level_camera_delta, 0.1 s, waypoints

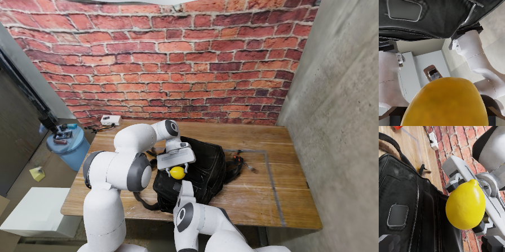R -25 888 341, -10 38 92, 22 -89 39, 78. L -45 874 423, 18 21 -96, 94 -32 11, 65. Camera 1146, 1 77 64, 100 -1 0

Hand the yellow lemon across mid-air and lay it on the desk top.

R501474508506495502499 L509497502491501504496
